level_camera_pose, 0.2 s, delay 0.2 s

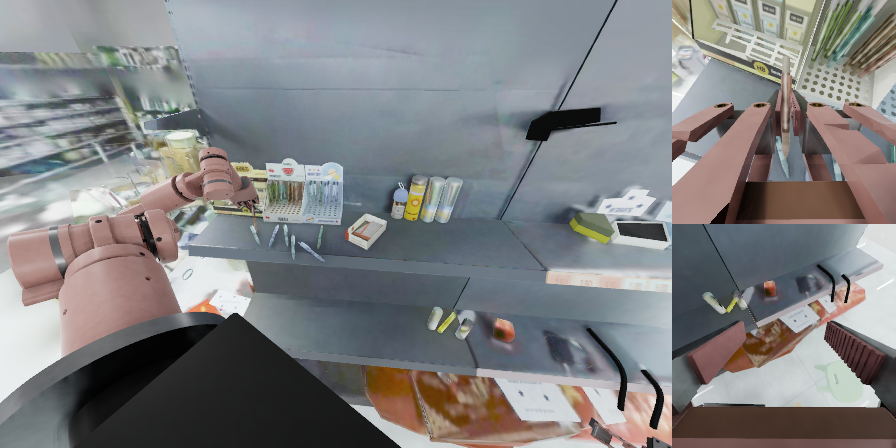R 684 744 157, 39 69 61, 83 3 -56, 81. L -303 425 708, -10 76 64, 97 -8 24, 9. Base. Head 34 34. Camera 529, 0 58 82, 100 0 0
R671686289539569561583503444081 L424606427490576564597492524009 B500500500 E500500

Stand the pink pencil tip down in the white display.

R671686289539569561583502444081 L430597435494546588600497509006
